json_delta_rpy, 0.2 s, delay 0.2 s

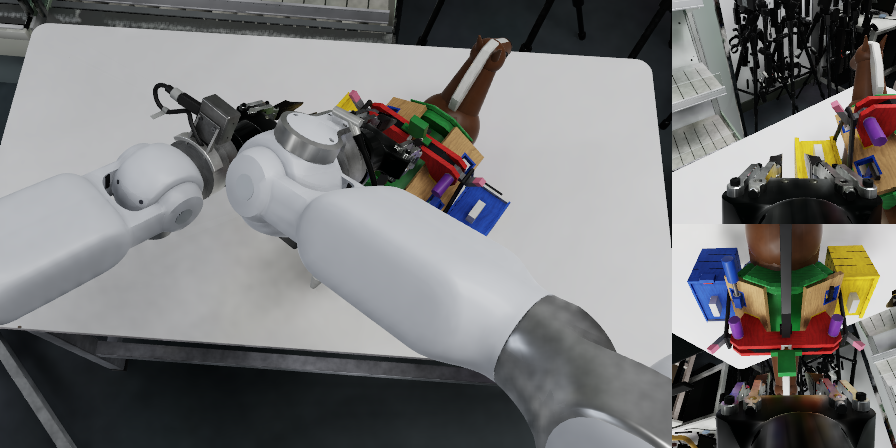R 586 -113 343, 57 -43 -70, 60 80 0, 40. L 671 23 242, 67 -50 -55, -61 -79 -2, 24. Camera 184 -41 1081, 35 1 -94, 4 -100 0

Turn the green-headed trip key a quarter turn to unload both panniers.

{"right": {"position": {"x": 3.0, "y": -2.7, "z": -5.1}, "rotation": {"roll": 0.1, "pitch": 0.1, "yaw": -0.1}, "grip": 0.47}, "left": {"grip": 0.29}}
